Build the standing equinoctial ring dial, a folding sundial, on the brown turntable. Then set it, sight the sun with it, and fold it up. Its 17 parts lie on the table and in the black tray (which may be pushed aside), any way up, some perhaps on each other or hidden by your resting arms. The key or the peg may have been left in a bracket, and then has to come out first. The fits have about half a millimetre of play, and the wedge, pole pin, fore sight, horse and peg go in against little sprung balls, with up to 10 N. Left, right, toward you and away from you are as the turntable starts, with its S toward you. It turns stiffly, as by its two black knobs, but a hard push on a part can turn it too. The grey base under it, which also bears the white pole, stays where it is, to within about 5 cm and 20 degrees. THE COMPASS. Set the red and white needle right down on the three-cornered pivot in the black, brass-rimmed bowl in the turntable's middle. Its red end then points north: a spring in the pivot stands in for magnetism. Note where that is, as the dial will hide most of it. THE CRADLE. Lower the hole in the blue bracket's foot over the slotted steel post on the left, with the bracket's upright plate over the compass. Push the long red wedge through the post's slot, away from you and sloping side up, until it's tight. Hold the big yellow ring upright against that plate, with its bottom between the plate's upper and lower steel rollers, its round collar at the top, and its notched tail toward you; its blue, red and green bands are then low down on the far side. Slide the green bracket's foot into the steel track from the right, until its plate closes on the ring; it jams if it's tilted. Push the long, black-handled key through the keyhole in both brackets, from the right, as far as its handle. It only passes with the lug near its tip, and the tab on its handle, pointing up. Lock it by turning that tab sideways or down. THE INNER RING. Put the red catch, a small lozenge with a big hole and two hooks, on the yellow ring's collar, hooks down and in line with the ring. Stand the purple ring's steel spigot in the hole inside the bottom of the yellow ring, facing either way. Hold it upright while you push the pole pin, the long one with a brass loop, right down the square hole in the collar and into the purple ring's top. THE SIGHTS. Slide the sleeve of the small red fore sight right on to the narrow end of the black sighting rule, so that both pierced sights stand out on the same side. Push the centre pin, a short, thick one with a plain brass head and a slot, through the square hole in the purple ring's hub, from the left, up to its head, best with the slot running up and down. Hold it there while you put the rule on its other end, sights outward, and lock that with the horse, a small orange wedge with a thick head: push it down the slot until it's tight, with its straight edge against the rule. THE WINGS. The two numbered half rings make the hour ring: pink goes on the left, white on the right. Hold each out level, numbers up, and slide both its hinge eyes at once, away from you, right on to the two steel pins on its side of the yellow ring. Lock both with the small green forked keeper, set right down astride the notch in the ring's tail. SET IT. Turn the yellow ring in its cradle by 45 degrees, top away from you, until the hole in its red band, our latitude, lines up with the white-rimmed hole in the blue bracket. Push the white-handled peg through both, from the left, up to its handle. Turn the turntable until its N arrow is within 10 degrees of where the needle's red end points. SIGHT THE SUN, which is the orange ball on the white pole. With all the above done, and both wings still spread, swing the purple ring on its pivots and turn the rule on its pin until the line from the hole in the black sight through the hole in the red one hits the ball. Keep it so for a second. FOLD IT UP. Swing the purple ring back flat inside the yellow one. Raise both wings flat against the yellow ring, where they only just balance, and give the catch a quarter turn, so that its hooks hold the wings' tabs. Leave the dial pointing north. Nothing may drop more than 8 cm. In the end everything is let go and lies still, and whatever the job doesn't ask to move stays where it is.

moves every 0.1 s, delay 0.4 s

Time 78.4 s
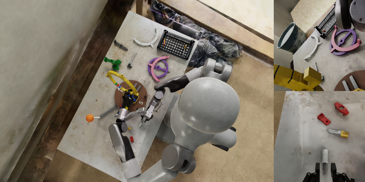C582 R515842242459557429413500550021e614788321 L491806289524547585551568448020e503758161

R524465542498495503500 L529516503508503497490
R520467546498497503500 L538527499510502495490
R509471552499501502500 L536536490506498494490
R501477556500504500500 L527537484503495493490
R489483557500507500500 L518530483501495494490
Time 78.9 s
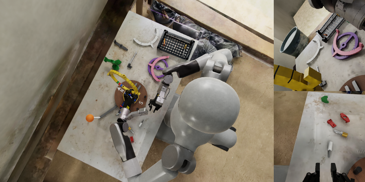C582 R530822259464549421408495539021e627776339 L495806291526541587550572451020e504760161

R480490557501509498500 L512524485499497496490e516506492
R473495557501511497500 L507514490e511504495
R468496557502512498500 L505509494499498499490
R471497551502511498500 L502504497
R474496545501510499500e492506501 L502502498
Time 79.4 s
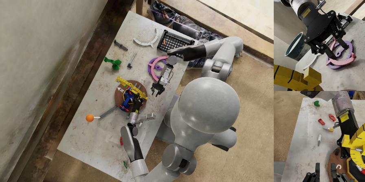C582 R530808285459546421410496544021e633761351 L508820286524530592558572461020e512765158

R482495533501507499500e495505500
R488493524500505500500
R493494515
R496497511
R497498506
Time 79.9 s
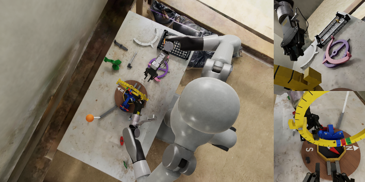C582 R518807310448550431420499559021e631760354 L509823284523531592559571462020e515766157

R498498503
R499499501
R499499501
hold
hold
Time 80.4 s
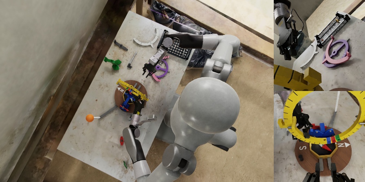C582 R515805316446550432421499562021e630760354 L509823284523531592559571462020e515766157

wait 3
L497501495
L493502490501500500490
L491503490
L493504492
L496502496
L498501499
hold
hold
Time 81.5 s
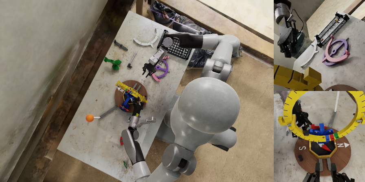C582 R515805316446550432422499562021e630760354 L508823281523530593559571462020e515765156

L498501500501500501490
L497501500
L498501500
hold
hold
hold
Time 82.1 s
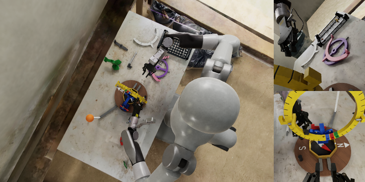C582 R515805316446550432422499562021e630760354 L507824280523530593559572463020e515765155

L499500499
L498500497
L497501497
L497501496
L497500496
L497500497
L498501498
L498501499
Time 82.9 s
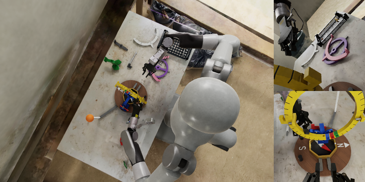C582 R515805316446550432422499562021e630760354 L506824280523530593558572463020e515764155

hold
hold
hold
L499500499
L499500498
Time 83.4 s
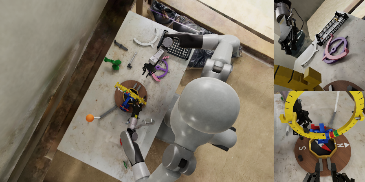C582 R515805316446550432422499562021e629760355 L506824279523530593558572463020e515764155

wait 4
R495502503503498501511
R490504507506495502511
R481506514511490504508
R473508520515487505500
R468506524518485506500
R466505526520483507500
R467505524520482507500
R469505521520482507500e456489512
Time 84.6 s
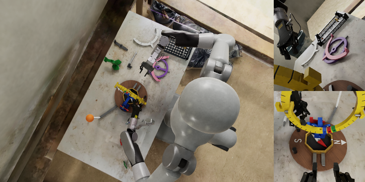C582 R511808320451556433416489552032e621762357 L505824279523529593559572463020e515764155

R471505518520482506500e458484512
R474505520522481505500
R473504515521480504500
R473505511520480504500
R474506509519480504500e462483501
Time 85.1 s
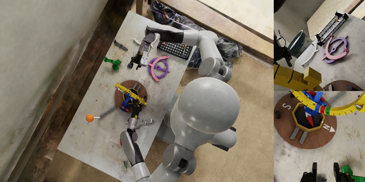C582 R496814332464575444407466515032e599762361 L505824278523529593559572463020e515764155

R475507508519479503500e463479501
R475506512520479502500
R473506508519479503500
R473508506518478503500
R473509505518478502500e466484489
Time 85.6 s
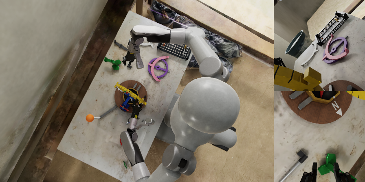C582 R484818340475590464413463466032e579757362 L505824278523529593559572463020e515764155

R471510505518478502500e466483487
R469509508518478503500
R472509506515481503500
R476509505513483502500
R482507505510488501500
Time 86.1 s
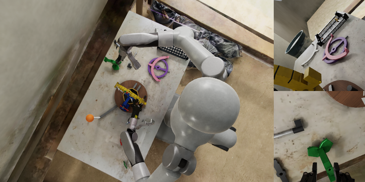C582 R471823346480597489437479425032e562751357 L505824278523529593559572463020e515764155

R487504503507492501500
R492503502504495501500
R496502501503497500500e494491499
R498501501e496492500
R498499503
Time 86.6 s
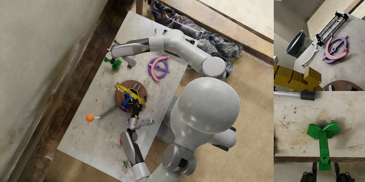C582 R459827350476597506463497407032e551747350 L505824278523529593559572463020e515764155

hold
hold
hold
R505496495500500500511
R510491491500500500511
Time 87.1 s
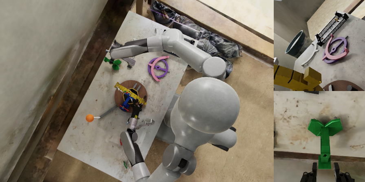C582 R457828351476597508467500406032e549745349 L505824278523529593559572463020e515764155

R512501493500500501507
R512513497
R507523502
R499526504e492502491
R497524503e489501489
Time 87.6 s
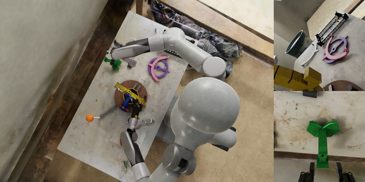C582 R459826348475596509467500406042e550745351 L505824278523529593559572463020e515764155

R496518504
R495516503
R497517501
R498516500
R498515500
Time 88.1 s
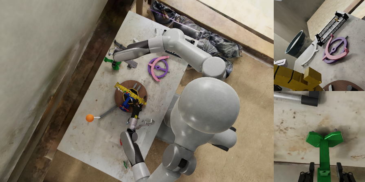C582 R460836349475596508467500406042e550747350 L505824278523529593559572463020e515764155

R498512500
R499509500
R500505500500500499460
R501503500500500499460
R501501499500499500472
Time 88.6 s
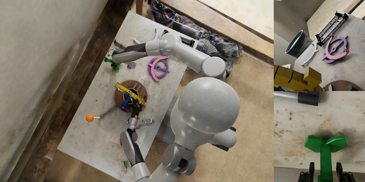C582 R457843350475596509467500406042e547749344 L505824278523529593559572463020e515764155

R501501500500499500480
R501501500500500500480
R501501500500500500480
hold
hold
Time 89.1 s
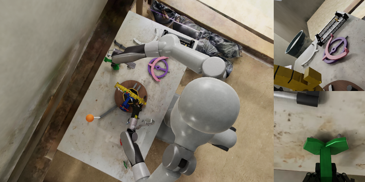C582 R457845350475597508467500405021e545749343 L505824278523529593559572463020e515764155

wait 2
R501492500
R501484500
R498474501
R496469501
R499469499496506500490
R502471498492512499490
R509473494489517500490
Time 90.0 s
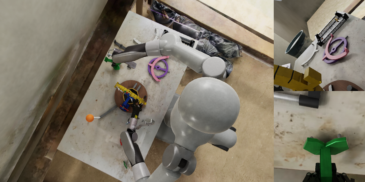C582 R458842350476597508468500405021e547749345 L505824278523529593559572463020e515764155

R515474489488520501490
R523479485486522501490
R526483483484524501490
R527487484483524501490
R527490484482522501490e536500521
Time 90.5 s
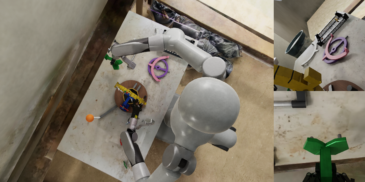C582 R461828347478598501449489415021e552746352 L505824278523529593559572463020e515764155

R527494484481521500490e535499518
R526496486481521499490
R525500484480521499490
R524501483479520498490
R524505484478519496490
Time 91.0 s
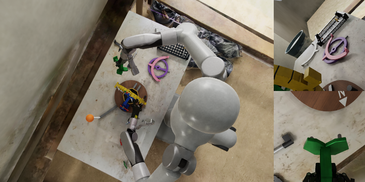C582 R474820337473594480419466451021e569749362 L505824278523529593559572463020e515764155

R522507484478518496490
R523511483477517494490
R523514482477516493490
R523517481477516491490
R525518479477515490490
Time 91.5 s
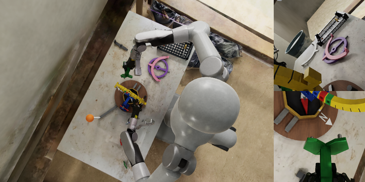C582 R486821327465583456408460500021e586752367 L505824278523529593559572463020e515764155

R525517480480513490490
R525515481482512491490
R520509484487510494490
R517505486491507496490
R510500491495504498490
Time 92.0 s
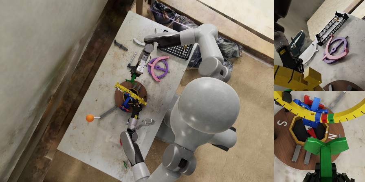C582 R497827316460565436410483539021e598756365 L505824278523529593559572463020e515764155

R507500495497503499490
R502497498
R500498499
R498497499
R498497499
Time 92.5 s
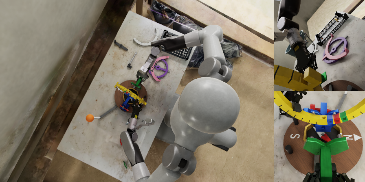C582 R506832310456557431415499553021e605758364 L505824278523529593559572463020e515764155

R498497499
R498497499
R498497499
R498497499
R499498499
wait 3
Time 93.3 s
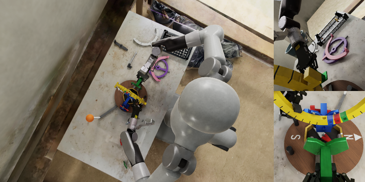C582 R506831310455556431416500554021e606758364 L505824278523529593559572463020e515764155

R498503498
R497506496500499499490
R498507496
R497506497
R498506498
R498506497
R498506497
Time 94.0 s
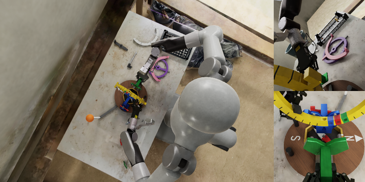C582 R506832308455556430416500554021e605759364 L505824278523529593559572463020e515764155

R498505497
R499503499
hold
hold
hold
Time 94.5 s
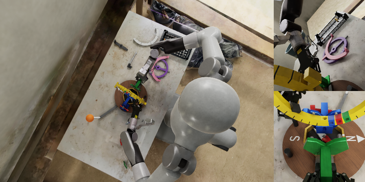C582 R505835307456556430416500554021e604761363 L505824278523529593559572463020e515764155

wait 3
R498501498
R497501496
R497500495
R497500495
R497500494
R496500492
R497500494
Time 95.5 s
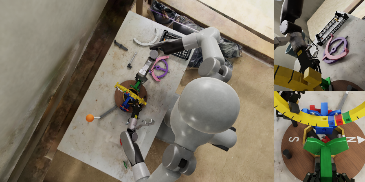C582 R504835306456556430416500554021e603762362 L505824278523529593559572463020e515764155

R499500497
hold
hold
R499500497
R497500495
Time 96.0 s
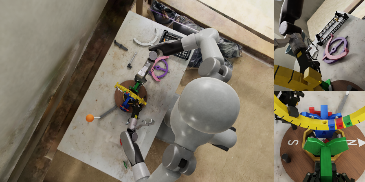C582 R502836304456556430416500554021e602763361 L505824278523529593559572463020e515764155

R497500494
R499500497
hold
hold
hold
R500500499500500499517
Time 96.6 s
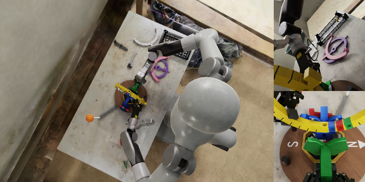C582 R501836302456556430416500554021e601763361 L505824278523529593559572463020e515764155

R500500499500500499517
R500500499500500500514
hold
hold
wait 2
R505496506
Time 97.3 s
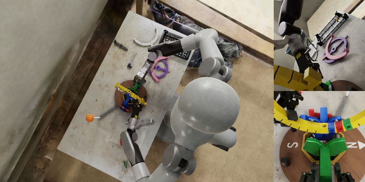C582 R501835302456556430416500554036e601763361 L505824278523529593559572463020e515764155

R509492512
R511488519501501499500
R513486520502501498500
R517484522508501494464
R520484522514501490464
R519484520517501489477
R518488517518501488500
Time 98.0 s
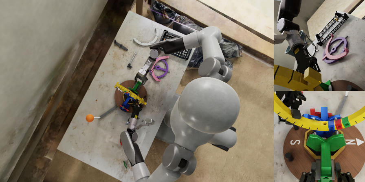C582 R504831306456557431416501554037e604759364 L505824278523529593559572463020e515764155

R510502511520500488500
R503514507520499488500
R491525495515498491500
R482534490511497495500
R483533487507497497500e470527484
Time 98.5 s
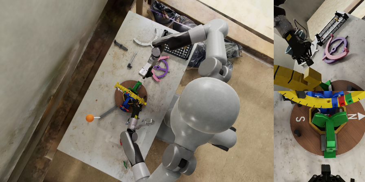C582 R515827316469582451418503557000e607749368 L505824278523529593559572463020e515764155

R486527488505498497500e476522485
R491519489502500498500
R494513492501500499500
R496510497
R497508496
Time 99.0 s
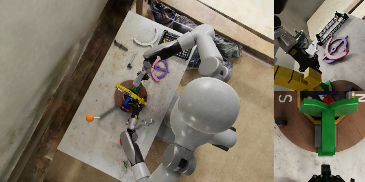C582 R510842315481594472416499554000e593758364 L505824278523529593559572463020e515764155

R497506496
R497506496
R497504495
R496501492
R497500493
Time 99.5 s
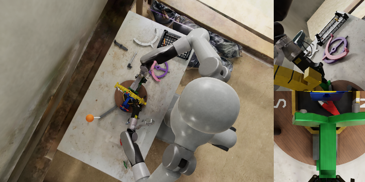C582 R507847311483595474416500554000e588763360 L505824278523529593559572463020e515764155

R497498494
R498498496
R498498497
R498498497
R498498497
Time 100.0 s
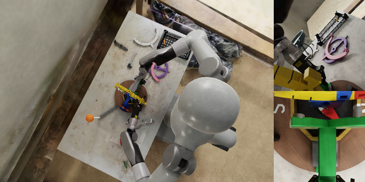C582 R506848309483595474416500554000e586764359 L505824278523529593559572463020e515764155

R499499497
R499499497
R499499498
R499499498
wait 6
R499498497
R497496495
R496496494
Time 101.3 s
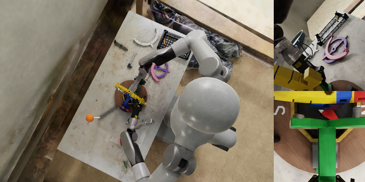C582 R505848308483595474416500554000e585764359 L505824278523529593559572463020e515764155

R496497494
R498498497
R499500498
R499502499
R499502500
R499503501
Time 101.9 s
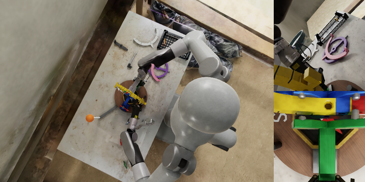C582 R503846305483595473416500554000e583765358 L505824278523530593559572463020e515764155

R498502499
R499502499
hold
hold
hold
